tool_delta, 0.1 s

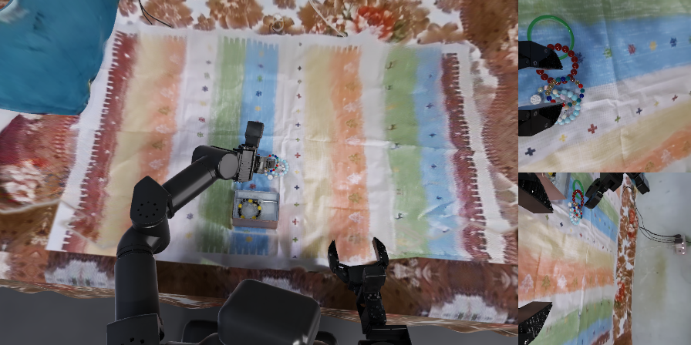R 286 1159 294, -6 30 95, 100 -3 8, 82. L 39 1286 575, 28 86 43, 94 -16 -28, 16. Camera 1357, 2 92 38, 100 -2 0

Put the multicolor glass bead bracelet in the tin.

L504494512500501501502
